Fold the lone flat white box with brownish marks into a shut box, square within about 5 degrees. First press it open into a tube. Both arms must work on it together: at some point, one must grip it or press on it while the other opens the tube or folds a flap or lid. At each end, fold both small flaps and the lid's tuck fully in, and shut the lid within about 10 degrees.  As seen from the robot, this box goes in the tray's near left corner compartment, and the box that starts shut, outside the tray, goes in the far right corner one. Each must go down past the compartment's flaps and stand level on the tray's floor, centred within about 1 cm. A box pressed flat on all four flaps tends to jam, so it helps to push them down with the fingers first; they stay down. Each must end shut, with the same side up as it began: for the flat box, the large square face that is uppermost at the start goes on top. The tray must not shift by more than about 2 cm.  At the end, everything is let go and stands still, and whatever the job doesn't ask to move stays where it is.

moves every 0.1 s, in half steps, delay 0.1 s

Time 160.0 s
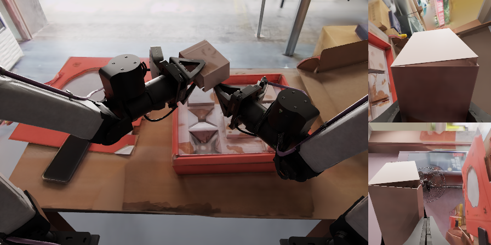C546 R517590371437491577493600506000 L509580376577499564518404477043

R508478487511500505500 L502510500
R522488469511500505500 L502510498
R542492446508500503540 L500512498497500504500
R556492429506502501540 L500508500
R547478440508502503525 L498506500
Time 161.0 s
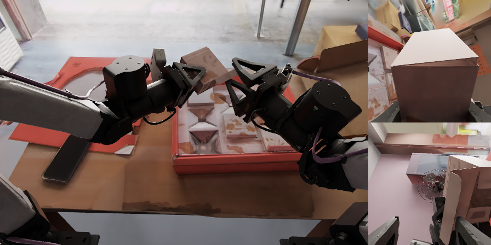C546 R522571362440488579493599510058 L508585377576507564534411469043

R497574525434522442508 L502476500561502537500
R500556518441522443513 L509476491563506539500
R504538514445522446509 L512478486563510541500
R506524513452520454513 L514480484548510530500
R509514509461518462508 L514484484532510518500
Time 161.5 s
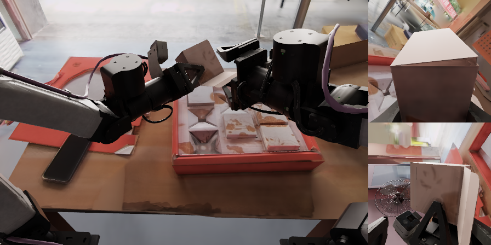C546 R518574366452532582523595477078 L507582379574504568553435446043

R513504506468518472500 L514490484519510510500
R516504502479514480500 L514492484513510506500
R516498502484514484508 L514496484509510505500
R514492502486514488508 L512498486507508505500
R513486506486514486505 L509498489504506503500
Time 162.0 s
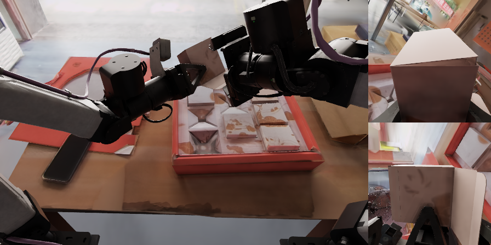C546 R517574367461550577535586462089 L508581378575502566554441440043

R511484509488516485500 L507498493504504501500
R511478509488514487500 L505500493
R513478508495514493500 L505502493
R513480508500512498500 L503506496
R513480506504510501500 L503508496
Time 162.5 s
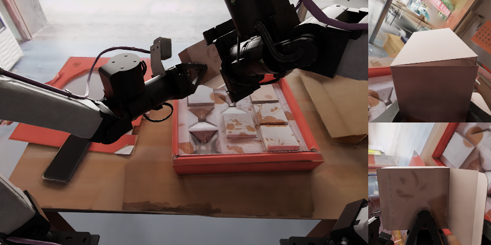C546 R517573367469561573541578453090 L508580377576500565553443438043

R511480509506510503500 L502508498
R511478511506510503500 L500506500
R509476511507510505500 L498506500
R509476511506508503500 L498506500
R509478511508508503500 L498506500
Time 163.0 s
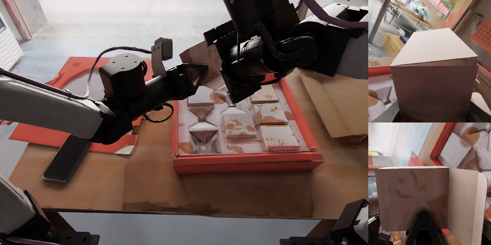C546 R517573366470561573540578452090 L509580377577500564553443437043

R507482511508506503500 L498508500
R507484511506506501500 L498510500
R505484509506504501500 L498510500
R503486508506502503500 L498510500
R503488508506502503500 L498510500
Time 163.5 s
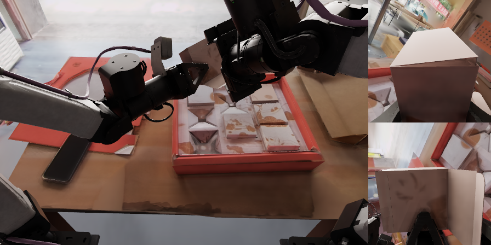C546 R518572367470560574540578452090 L509579377576499564552443437042

R503488506504502501500 L500510500
R501488506 L498510500
R501490506 L500510500
R500490504 L500510500
R500490504 L500510500
R500490504 L500510500
R500492504 L500508500
R500492504 L500508500
R499492504 L500508500
R499492504 L500508500
R498494502 L500510500
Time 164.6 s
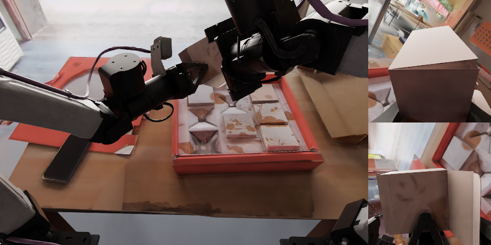C546 R518572367471560575539579452090 L508579377576499565552442438042

R500496502 L500510500
R500496502 L500512500
R500496502 L502512498
R500496502 L502512498
L502512498
L502512498
L502512498
R505502493 L502512498
R510504485 L502512498
R521496461 L502512498497504504500
R534490435 L502514498497504504500
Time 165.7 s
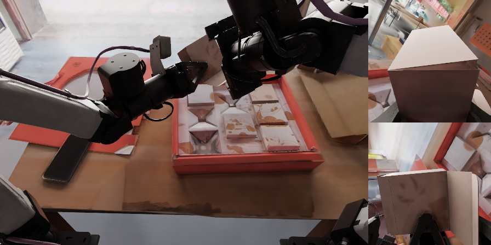C546 R518570367470558576538580454090 L508577377576497565552442437042

R544512428505488509495 L502514500508502517500
R546546428506474515495 L499514504520500528500
R533622427493456507492 L496456515541496519500
R510670436483442496492 L495398523557496507500
R479676442486438498492 L493374527565494502500
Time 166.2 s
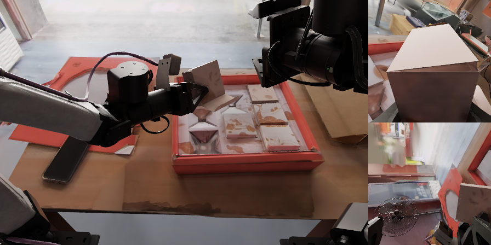C546 R535557361463527589519596479080 L509594373578521559561457434043

R461668442490436503492 L494358531568494500500
R442658453497442508492 L494342533572494497500
R431652466503450512492 L492334535574494497500
R429646477508458513492 L491332537574494497500
R431642482510462515492 L487336538574492497500
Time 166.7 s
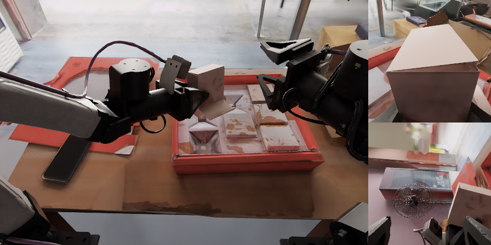C546 R536569359449501586507600503066 L509592373579523557561486422043

R434632484514466516492 L487338538574492497500
R437620482519466520492 L487340538574492497500
R437592480510466515492 L488344536563492488500
R443556477503468508492 L488348534552490478500
R453522461500468504492 L488352532541488471500
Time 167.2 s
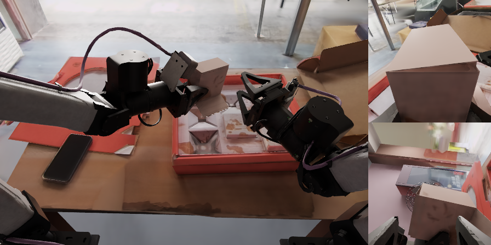C546 R530583366449481584496598519052 L509589374579523557556513418043

R455540461489468495492 L488354532536488465500
R452588468472470483492 L488352534534486464500
R448618474463470476492 L490352533534486464500
R447626478458470473492 L492362529532488464500
R447630480458470473492 L492392519527490471500
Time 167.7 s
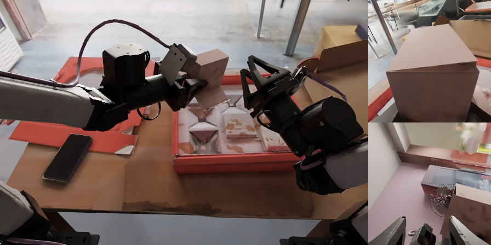C546 R531572364450464579486593533037 L509580376579515560558517420043

R451628482458472471492 L494430513519492477500
R460616487462476472492 L497456508512496484500
R469586492471482477493 L500466504510498487500
R477564495478486483500 L500474502509500491500
R484552500482492486500 L502484502505500493500
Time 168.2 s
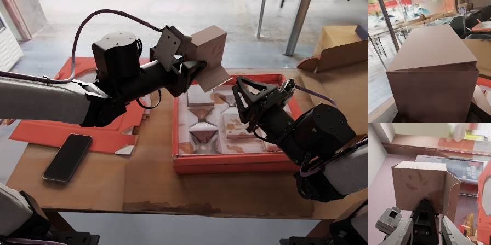C546 R526582361440478577490597521025 L508572377577504563562517423043

R490542501485496490500 L502494500
R495530505489498491500
R499518504493500495500 L502506500
R500508504 L502508500
R504498503 L502508500
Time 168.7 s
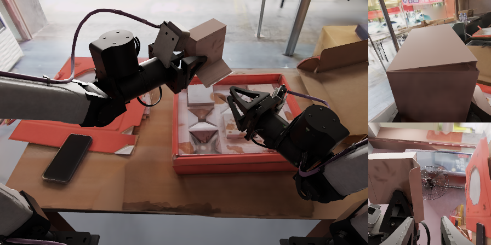C546 R524588361437486576495599513025 L508570378577501563562517424043

R504494503 L502508500
R504494503 L502508500
R504494501 L502508500
R504492501 L502508500
R502492502 L502508500
R502494502 L502508500
R502492500 L502508500
R502494500 L502506500
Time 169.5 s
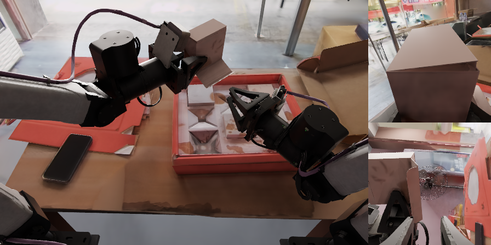C546 R524588361437487576495599513025 L508570378577501563562517424043

R500494500
R500494500
R500494500
R500494500
R502490502 L502490498518500514500
R505484505500504502500 L503480496536500528500
R499484512 L509470491549500540500
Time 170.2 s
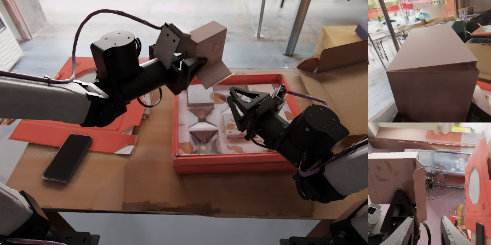C546 R525587360437485576494599514025 L508571378577503563561523424043

R492492517 L508460487558500545500
R487498524496504499500 L510456483562500549500
R485502526492506499500 L507454479566500548500
R483498526492506499500 L505450479566500548500
R479496527492504499500 L505450479568500548500
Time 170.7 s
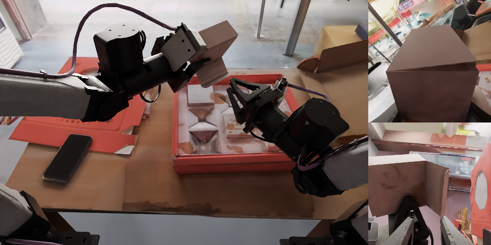C546 R524582363439482577493598517025 L511568376577504563548562438043

R479502525492502497500 L502456484551500536500
R481510525492502497500 L499466488533498522500
R484518516490502497500 L495474493519498510500
R487518512492500497500 L495476493512498503500
R491512507494500497500 L495474491510500499500
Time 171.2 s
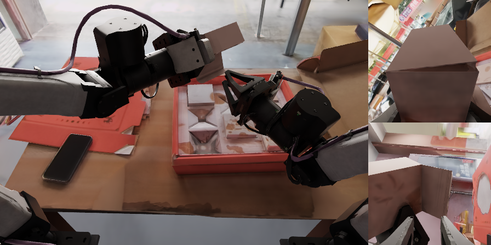C546 R522581366440483578493598516025 L512566375577504564536580451043

R491512507494500497500 L495474491508500499500
R493512507494500499500 L495476491506500497500
R493510505494500499500 L497484494
R493510505 L500494498
R494506503
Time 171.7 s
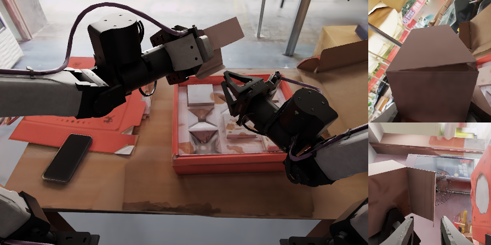C546 R521582367440485579494599514025 L511562374577502564536581454043

R498504502
hold
hold
hold
hold
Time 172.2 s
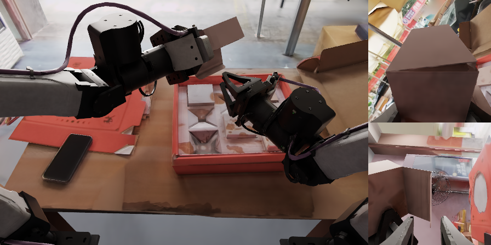C546 R521583367440486579494599513025 L511562374577502564537581454042

R489500509
R480502517
R480500517
R484490516504500501495
R490480513506500503495
R490478515506500503500
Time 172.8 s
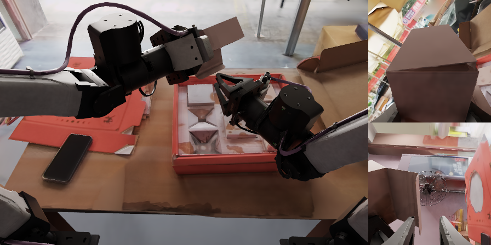C546 R517585371440489579495599510021 L511562374577502564537581454042

R489482511506500503500
R491488511504500501495
R491490511504500501495
R491486511
R493488509
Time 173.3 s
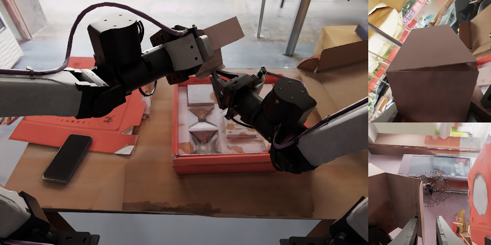C546 R515583373440488579494599511017 L511562374577501564537581454042

R495490505
R498492502504500501495
R500494500504500501495
R500494498504500501494
R500490498504500501495
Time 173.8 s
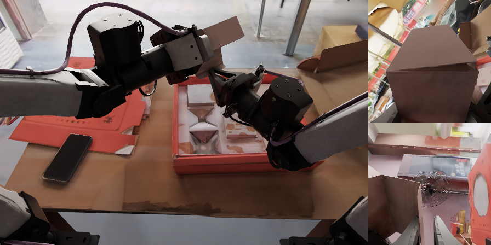C546 R514583374440488579494599511010 L511562374577501564537581454042

R500490498
R500490498
R500492498
R500494498
R500496500
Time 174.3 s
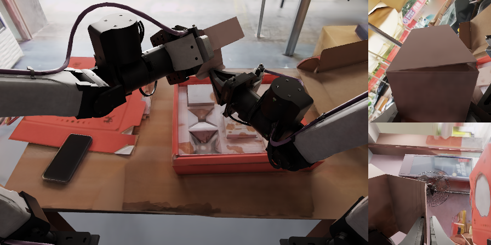C546 R514582374440486579494599512005 L511562374577501564537581454042

hold
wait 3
R500502500 L498504502493500495500
R500506500 L496506502487500492500
R500512500 L495512507478500483500
R502520498 L493518507471502477500
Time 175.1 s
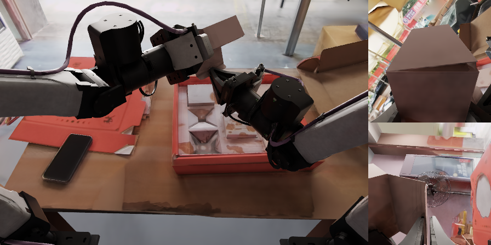C546 R514582374440485579493599514005 L511562374577501564540577451042

R505526495500498498500 L493526509462502470500
R511530491 L487532512455502465500
R514534484500496496500 L485538512449502462500
R518536482497496494500 L485542512446502458500
R518532480499494494500 L485540510442502455500
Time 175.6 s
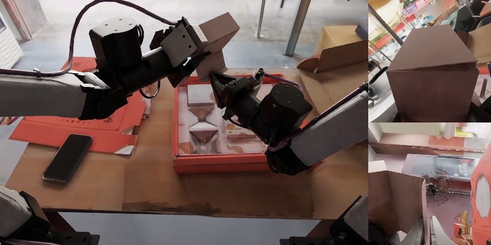C546 R515585373440484578493599515005 L510565376576501565554553435042

R519528477498494496500 L485538510440502453500
R521518475498494496500 L489532505440504451500
R523510473498494496500 L490526503440504451500
R527500471498494496500 L494524499439504449500
R526496469498494498500 L494524499437502449500
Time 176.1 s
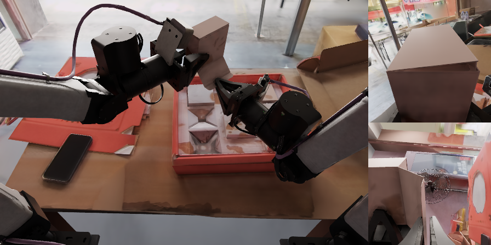C546 R518585369438483577493598516005 L509568378577501564564509424042

R525504471494494497500 L496530497438502451500
R521512473491494495500 L495538495436502453500
R519514475489494495500 L497542494436502453500
R519514477487494496500 L499542492436502452500
R518514480485494496500 L499540492436502452500
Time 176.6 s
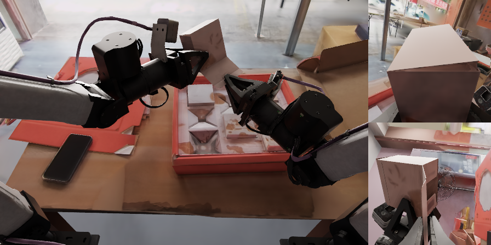C546 R522580365437480575492598520005 L508572378577501564559462429042

R516514482485494496500 L499538492438502451500
R510516487483494496500 L499534492440502453500
R507520491481494494500 L499532492442500455500
R503524496481494494500 L499530492449500462500
R502520500483494496500 L497526494455500465500
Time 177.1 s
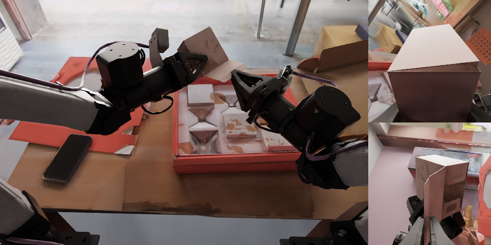C546 R525576362436480574491598519005 L509576378577502563542425450042

R500520502484494498500 L497522494467500476500
R500516502486496498500 L495520495476500483500
R500512500490496499500 L495518495487500492500
R500510500492496499500 L495516495492500497500
R500510500492498501500 L495518495
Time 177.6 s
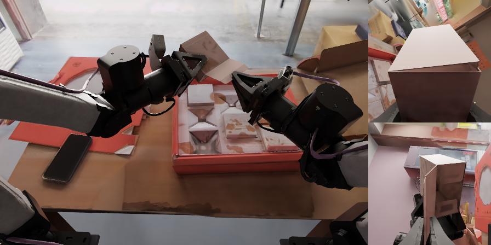C546 R525577362434483574492598516005 L509577378577501563532413462042

R500510502492498501500 L497518494
R500508502494498501500 L496518497
R500504500 L498514496
L498508498
L498504500
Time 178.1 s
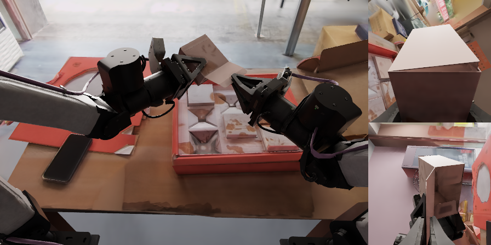C546 R525578362434486573492599512005 L508579377578502563533413463042

hold
hold
hold
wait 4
R504494500 L500502500498500496500
R508492499 L500504498491500491500
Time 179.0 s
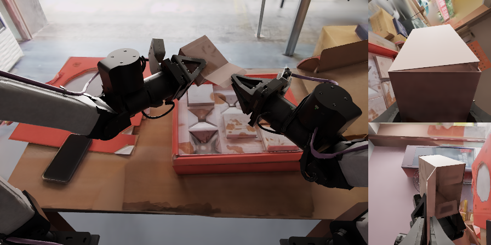C546 R525578362434486573492599512005 L508579377578502563533413463042

R506488499 L502508498480500482500
R500488502498498500500 L504512498469500474500
R493484507 L504512498457500465500
R491482509494498501500 L504510498453500461500
R488480514492498501500 L504504498450500458500
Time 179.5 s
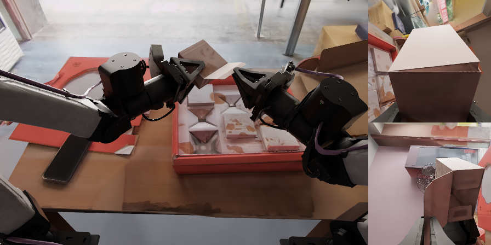C546 R525573363434483573490599514005 L508581377578502563521405478042

R486478516492500501500 L502502500448500456500
R483478522492500499500 L502502500446500456500
R479480525492500499500 L502504500444500456500
R475484529492502501500 L502506500446500458500
R474488531492502501500 L500508500447500460500
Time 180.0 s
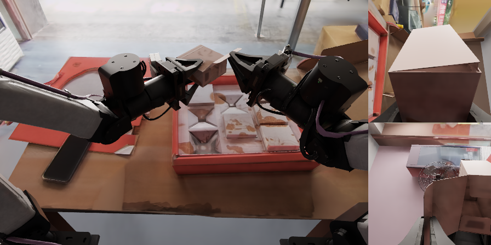C546 R522566366433483572489599512005 L509581376578500563496400506042

R474494531492502501500 L500508500451500464500
R475498529492502501500 L502508500456500467500
R479502525494502501500 L502508500460500473500
R481504523494502499500 L502508500465500476500
R484508518 L502508500474500483500
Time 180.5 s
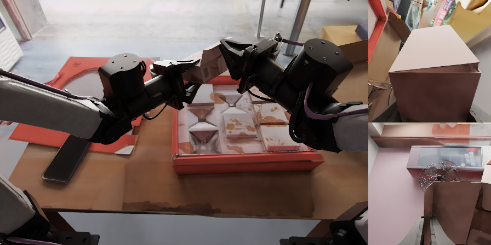C546 R518563371433484573488599511005 L508581377577500563477407528042

R488510514 L502508498478500489500
R491512509 L502508498485500492500
R493512507 L504508498489500495500
R495512507 L502508498492500497500
R495512505 L502506498492500499500
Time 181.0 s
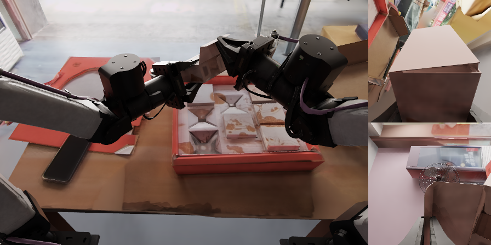C546 R517562373433484573488599510005 L508581376577500564472410534042

R495512505 L502506500494502499500
R495512505 L502506500
R496508502
R496506500
R498506498
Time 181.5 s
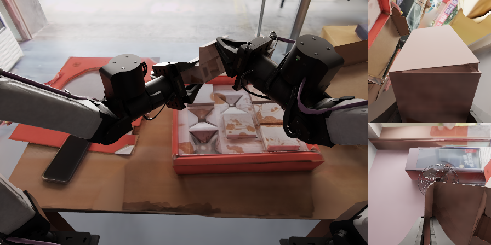C546 R517563373434485574489599509005 L508582376577502564472411537042

R498504498
R498504498
hold
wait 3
R500502502
R498504502
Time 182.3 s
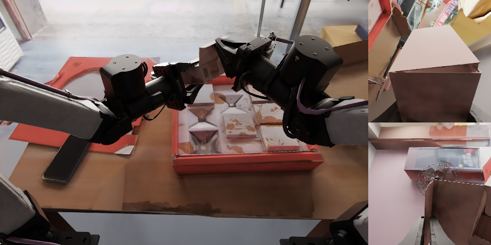C546 R516564373434486574489599509005 L509583376577502563472411537042

R498506502
R500504502 L500496500
R500502500 L500494500
L500494500
R500504500 L500494500
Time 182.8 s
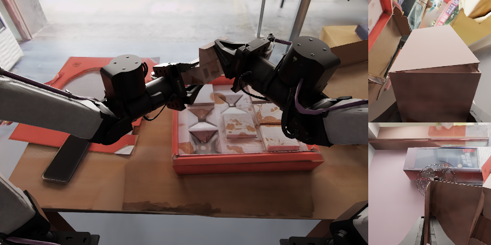C546 R516565374434487574489599508005 L509583376578502563472411537042

L500494500
L500494500
R502504498 L500496500
R502504498 L500494500
R502504498 L500496500
R502504498 L500494500
R502504498 L500494500
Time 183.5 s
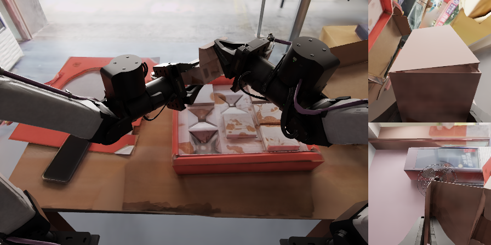C546 R516565374434486574489599509005 L509583376578502563473411537042

R500504498 L500496500
R500504500 L500496500
L498496500
L498496502
R500504500500500500505 L498496500
R500504500498500500505 L500496500
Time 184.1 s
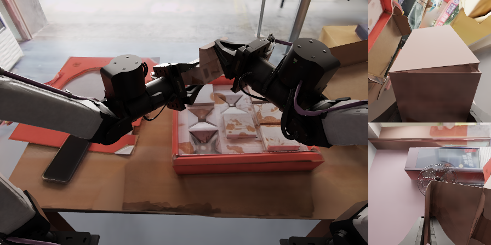C546 R516565374434486574489599509006 L509583376578502563473411537042

hold
L498496500
hold
hold
hold
hold
hold
R500498500
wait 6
R500496500500500500505
R500494500500500500505
